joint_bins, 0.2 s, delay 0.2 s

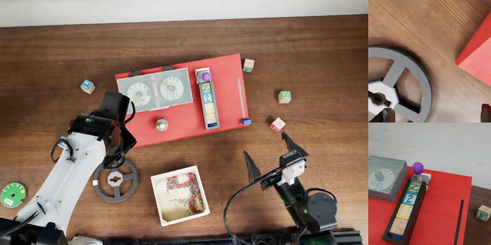R joints 8 0 1 -4 -14 -3, 233 -175 189, 92 38 -4, 39 -92 9, 99. L joints -14 83 58 -57 -5 -55, 267 197 99, 13 5 -99, 68 -73 5, 57. Camera 34 36 895, 36 -2 -93, -4 -100 1

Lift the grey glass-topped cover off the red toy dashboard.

128 128 128 128 128 128 255 116 140 152 127 119 142 121
